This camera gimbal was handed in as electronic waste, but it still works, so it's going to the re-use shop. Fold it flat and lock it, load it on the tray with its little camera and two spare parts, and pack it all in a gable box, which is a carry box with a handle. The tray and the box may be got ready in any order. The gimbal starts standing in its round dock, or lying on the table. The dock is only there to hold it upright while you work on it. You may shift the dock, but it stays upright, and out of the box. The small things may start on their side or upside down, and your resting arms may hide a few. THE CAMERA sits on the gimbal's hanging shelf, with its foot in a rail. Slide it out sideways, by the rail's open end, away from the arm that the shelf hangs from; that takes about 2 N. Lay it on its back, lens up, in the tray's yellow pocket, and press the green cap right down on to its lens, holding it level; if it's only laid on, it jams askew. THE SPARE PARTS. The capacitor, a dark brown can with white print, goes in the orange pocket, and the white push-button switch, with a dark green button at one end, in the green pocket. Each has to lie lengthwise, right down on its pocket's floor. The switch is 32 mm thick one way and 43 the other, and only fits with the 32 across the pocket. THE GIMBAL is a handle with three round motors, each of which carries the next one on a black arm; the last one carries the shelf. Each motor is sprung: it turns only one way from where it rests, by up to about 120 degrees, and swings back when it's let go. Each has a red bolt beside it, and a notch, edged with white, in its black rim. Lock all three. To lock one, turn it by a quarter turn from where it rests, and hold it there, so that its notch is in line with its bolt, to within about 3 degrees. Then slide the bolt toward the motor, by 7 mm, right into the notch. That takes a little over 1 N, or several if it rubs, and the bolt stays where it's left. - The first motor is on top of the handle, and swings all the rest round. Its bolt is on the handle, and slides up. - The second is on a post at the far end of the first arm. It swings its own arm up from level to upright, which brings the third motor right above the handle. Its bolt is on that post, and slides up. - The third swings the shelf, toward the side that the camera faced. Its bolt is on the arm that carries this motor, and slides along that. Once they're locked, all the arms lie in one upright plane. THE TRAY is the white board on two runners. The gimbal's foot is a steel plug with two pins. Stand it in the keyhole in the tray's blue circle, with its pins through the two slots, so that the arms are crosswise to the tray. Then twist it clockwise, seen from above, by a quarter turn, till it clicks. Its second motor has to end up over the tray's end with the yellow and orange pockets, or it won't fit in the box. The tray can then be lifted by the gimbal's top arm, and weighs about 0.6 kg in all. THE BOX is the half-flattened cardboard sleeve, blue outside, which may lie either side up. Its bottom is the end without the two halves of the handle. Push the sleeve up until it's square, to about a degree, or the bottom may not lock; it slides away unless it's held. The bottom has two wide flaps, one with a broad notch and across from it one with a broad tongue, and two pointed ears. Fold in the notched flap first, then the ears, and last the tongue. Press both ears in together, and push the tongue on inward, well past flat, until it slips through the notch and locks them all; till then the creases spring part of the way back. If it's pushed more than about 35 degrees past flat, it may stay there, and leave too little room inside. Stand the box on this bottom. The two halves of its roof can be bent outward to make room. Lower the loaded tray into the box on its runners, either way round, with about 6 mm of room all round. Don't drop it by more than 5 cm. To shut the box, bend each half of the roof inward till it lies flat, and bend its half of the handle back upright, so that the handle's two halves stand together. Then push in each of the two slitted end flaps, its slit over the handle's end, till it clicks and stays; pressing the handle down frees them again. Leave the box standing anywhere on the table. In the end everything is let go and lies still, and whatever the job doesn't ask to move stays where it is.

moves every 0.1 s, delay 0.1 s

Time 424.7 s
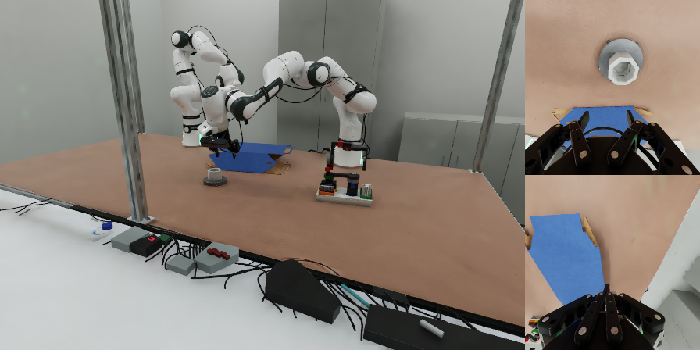C519 R477575711533594490526501596000e378454782 L459597600509587548403498523080e554502622

L488503502497496498500
L491502502497496498500
L493500501497497498500
L494499500497497498500
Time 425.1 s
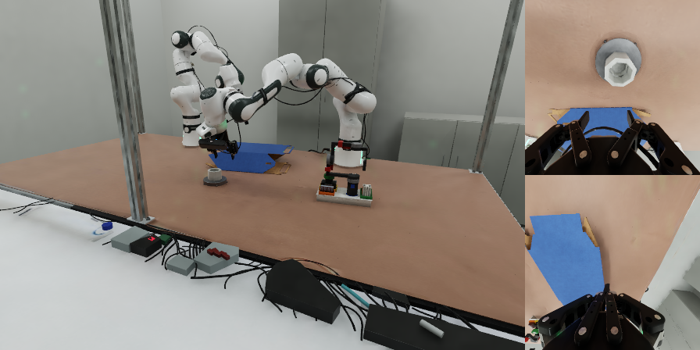C519 R477575711533594490526501596000e378454782 L458598601509587548402498522080e553505622

L494499500497497498500
L494500500497497498500
L495500500498497498500
L495500500498497498500
L495500500498497498500
L495500500497497498500
L495499500497497498500
L496499500497498498500
L496500499498498498500
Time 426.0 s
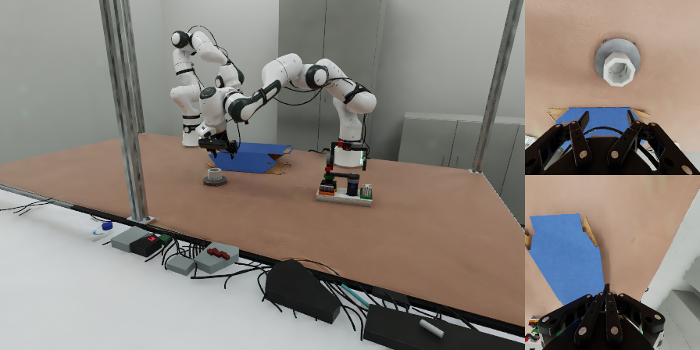C519 R477575711533594490526501596000e378454782 L457598601509587548402498520080e553505622

L497500499498498498500
L498501498498499498500
L498501498
L498500498
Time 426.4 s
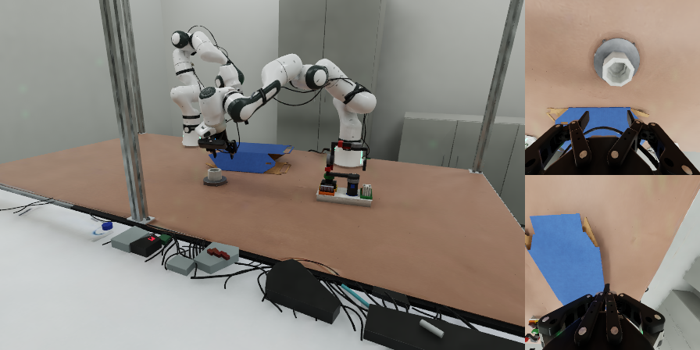C519 R477575711533594490526501596000e378454782 L456598601509587548402499520080e553505622

L498500498498499499500
L499500498498499499500
L499500499498499499500
L499500499498499499500
L499500499498499499500
L499500499498499499500
L499500499498499499500
L499500499498499499500
L499500498498499499500
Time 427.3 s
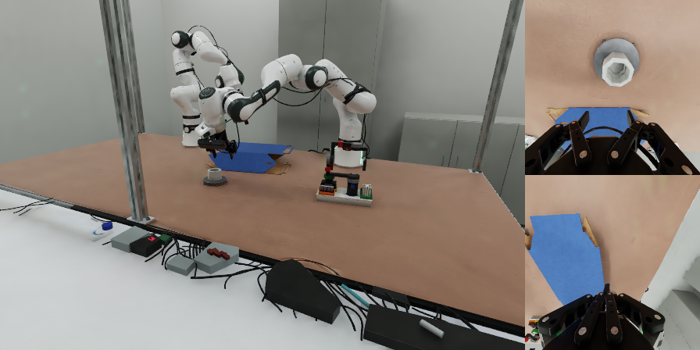C519 R477575711533594490526501596000e378454782 L456598601509587548402499520080e552506622

hold
hold
hold
hold
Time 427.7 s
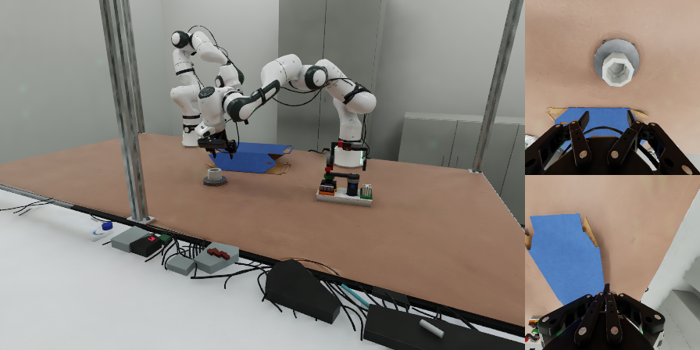C519 R477575711533594490526501596000e378454782 L456598601509588547402500520080e552506623

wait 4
R498514501 L501511507
R496528502500499500500 L503523513
R494541503500498499500 L504533518
R493549505501497499500 L506540522
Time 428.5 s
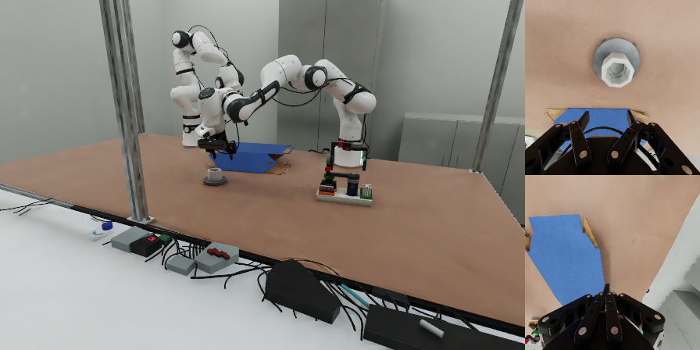C519 R476578711533594490527501596000e380454780 L456600602509588546402500520080e552506623

R493550503501497500500 L507539522
R494548501 L508535521
R497543498 L507527518
R499538497 L506521514
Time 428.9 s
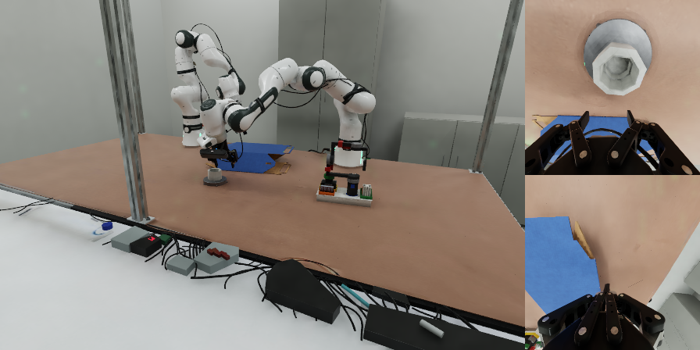C519 R474592712533594492525500597000e388454770 L457612608511589545402502519080e550507625

R502526497 L505513510
R504521496 L504510509
R505517495 L503509509
R505515495 L503509509
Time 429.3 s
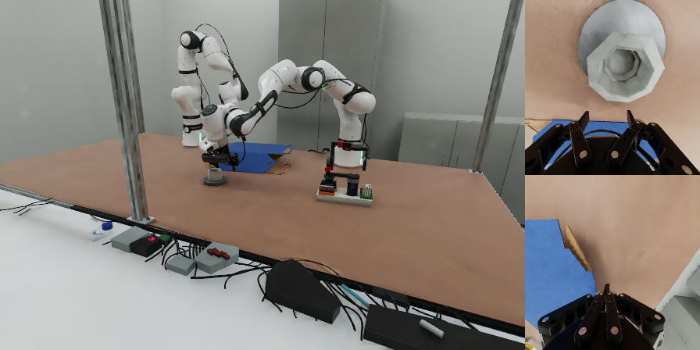C519 R473601712532594492525499597000e397455762 L458617610511589545402503518080e550507626

R504513495 L502509510
R504510496 L502507509
R503505497 L502508509501501503500
R503502498 L502508509501501503500
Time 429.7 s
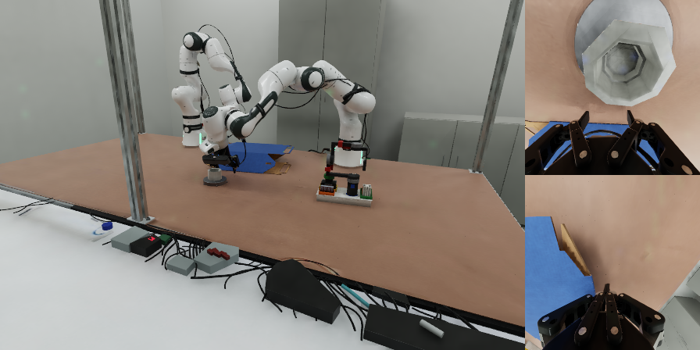C519 R473605711532594493525499597000e401456759 L458619611511589545402503518080e550508626

R503499498 L503509510502501502500
R502498499 L503510510502501502500
R502498499 L502508509502501502500
R502498499 L502506508502501503500
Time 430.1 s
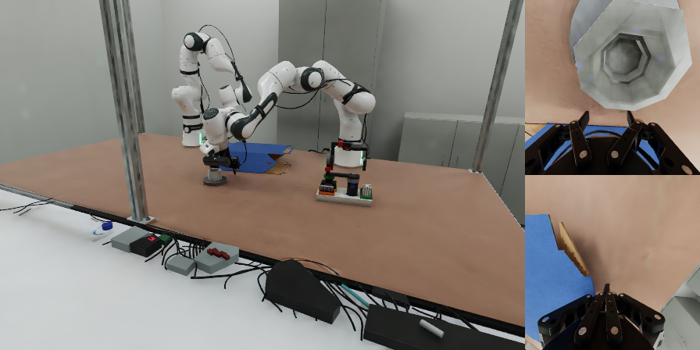C519 R474606711532594493525499597000e402457758 L458621612511589545402503518080e549508627

R502498499 L501504507502501503500
R502498499 L501502506502501503500
R501498499 L502501506502502503500
R501498499 L502501506502502503500
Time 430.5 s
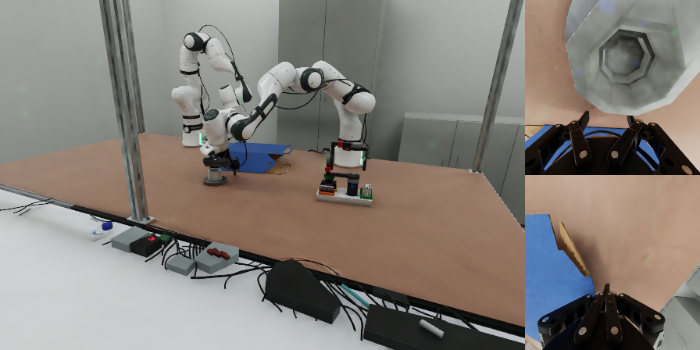C519 R474606711532594493525499597000e402457758 L458622612511589545402503518080e549508627

R501498499 L502501506502502503500
R501499499 L502501506502502503500
L502501506502502503500
L502500505
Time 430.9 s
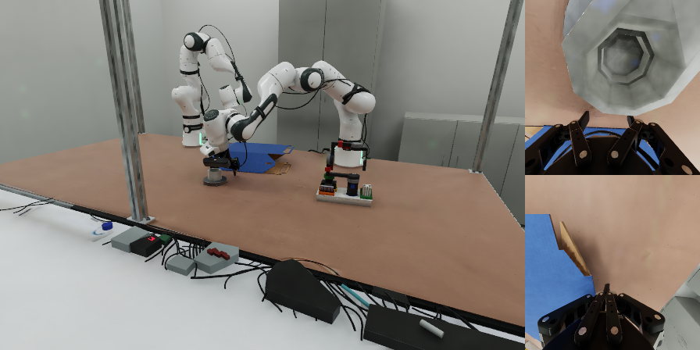C519 R474606711533594492525499597000e402457758 L458622613510589545402502518080e549508627

L503499503
L504499502
L504499501
L504499501
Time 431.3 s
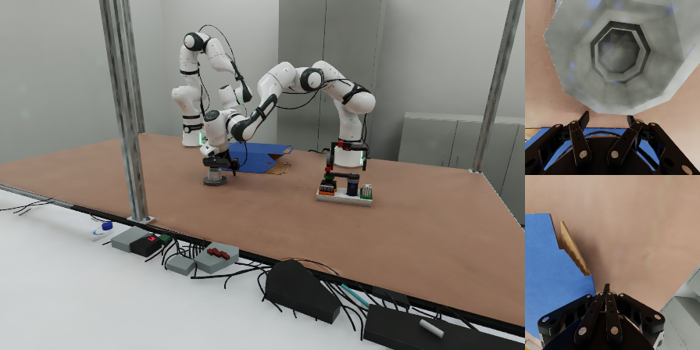C519 R474606711533594492524500597000e402457758 L458623613509588546402500520080e549508627

L504499501
L504499501
R497500492500499500500 L504499501
R494500484 L504499501
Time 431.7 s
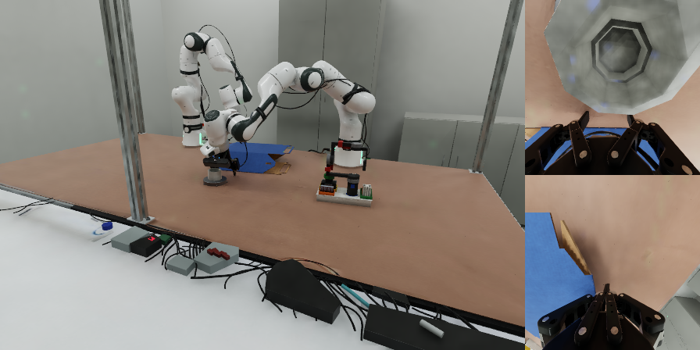C519 R474605711533594492524500597000e402457758 L458623614509588546402500519080e549508627

R491500477500498500500 L504499500
R490501474 L503499500
R490501473501496500500 L503499500
R490501473502496500500 L503499500
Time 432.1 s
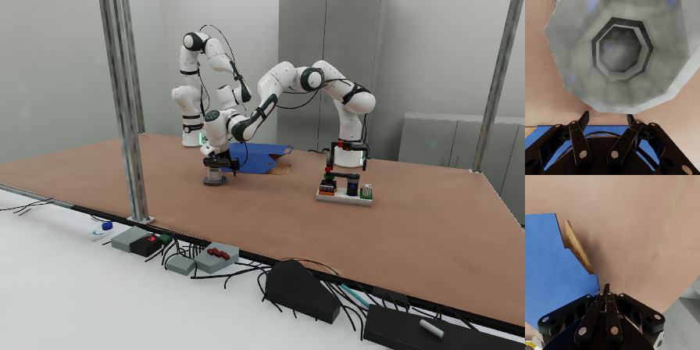C519 R472605705533594490524502597000e402457757 L458623614509588546402500519080e549508627

R490501473502496500500 L503499500
R490501473502496500500 L503499500
R491496476502497500500 L503499500
R492492479502497500500 L503499500
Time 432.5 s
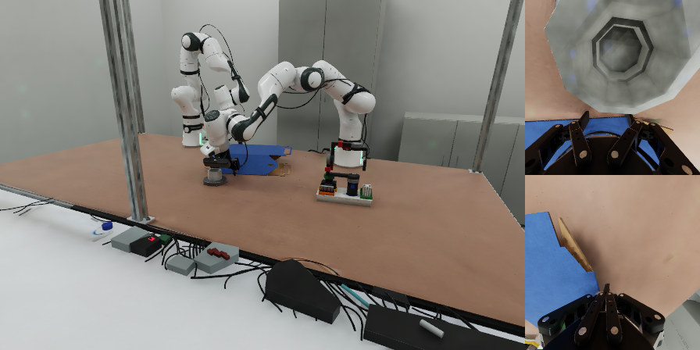C519 R469605696533594491521502598000e402457754 L458623614509588546402500519080e549508627

R493486479 L503499501
R492481478 L503500503
R491477476 L503500504
R490474475 L504500505
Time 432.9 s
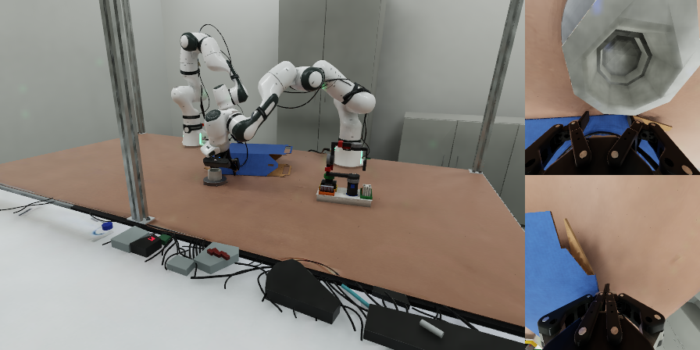C519 R468604691533594493518502598000e400457752 L458622612508589546402499519080e550507626

R488475475 L504501506
R488477478 L504501507
R488480482 L504501507
R490484489 L504501508
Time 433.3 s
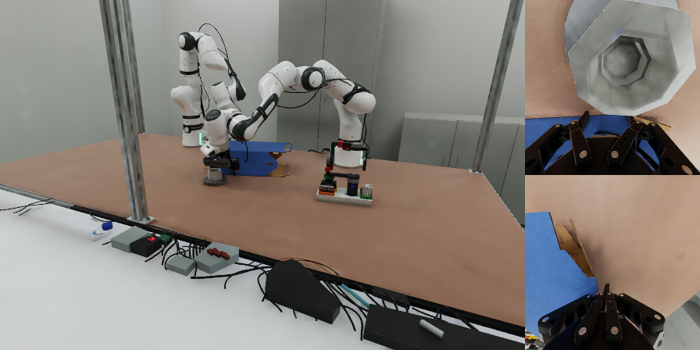C519 R468600683533594492518502598000e398457752 L458622612507589546402499518080e550507626

R490486492 L504501509
R491488494 L504501509
R490488493 L504501509
R490488492 L503500507
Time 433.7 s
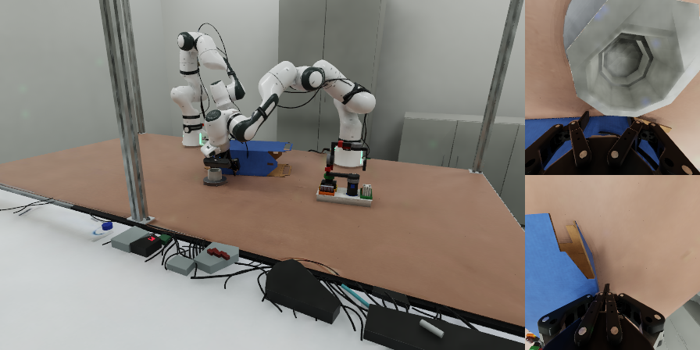C519 R467598680534594492518502598000e398457751 L458622612508589546402499518080e550507626

R490488492 L502499504
R491489493 L502499503
R491490496 L502499502
R492491499 L502499502
